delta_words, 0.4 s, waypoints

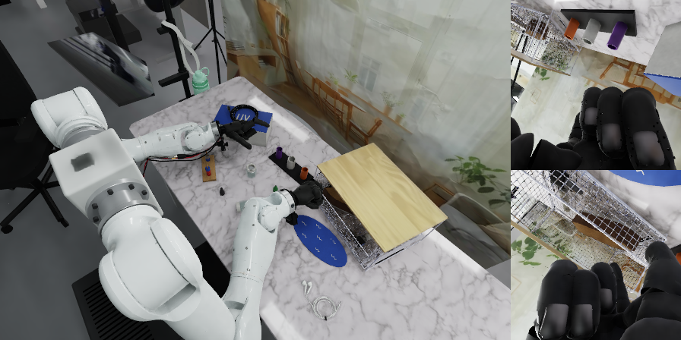R 202 822 492, 31 87 38, -83 44 -34, 43, tips -8 -117 196, 14 -161 196, 11 -119 114, 15 -111 103, 21 -115 96. L 7 802 746, 76 45 -47, 60 -20 78, 91, tips -78 96 198, -67 213 195, -11 118 119, -7 114 105, 2 117 92. Camera 964, 0 80 60, 100 0 0

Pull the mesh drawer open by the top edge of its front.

R right 33 down 33 away 16 tipnear 11 cw 3 tipright 5 close 1
